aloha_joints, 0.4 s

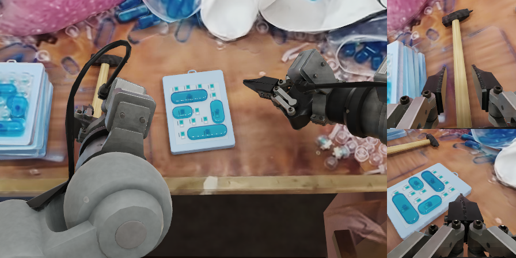R joints -13 53 -17 73 38 -25 -38, 683 -61 59, 49 72 -49, 83 -56 1, 0. L joints -6 -57 49 -98 -110 40 -82, 636 152 57, 66 25 -71, -10 -91 -41, 28. Camera 302 9 708, 43 1 -90, 0 -100 -1
[-0.111, -1.001, 0.860, -1.702, -1.918, 0.706, -1.427, 0.28, -0.231, 0.921, -0.299, 1.267, 0.658, -0.434, -0.666, 0.00]

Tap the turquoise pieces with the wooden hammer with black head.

[-0.201, -1.050, 0.972, -1.609, -1.990, 0.680, -1.420, 0.28, -0.159, 0.984, -0.351, 1.128, 0.622, -0.393, -0.762, 0.00]
